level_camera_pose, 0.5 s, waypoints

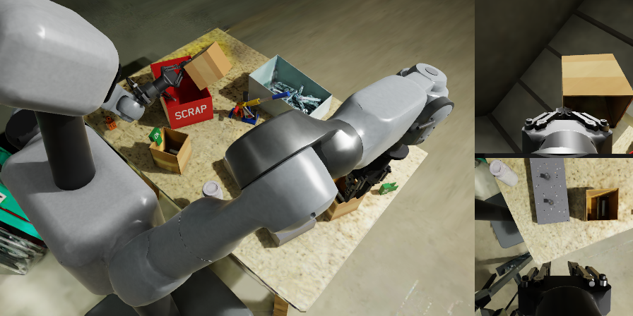R 276 706 430, -12 99 -8, 91 14 40, 35. L -165 784 1065, 74 -31 59, 58 74 -34, 2. Camera 1045, 0 79 61, 100 0 0
R569676358488599492591514540035 L459696516574469559558574466002

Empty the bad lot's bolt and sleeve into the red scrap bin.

R569677357488599492591514540036 L514693468599505488496600506000
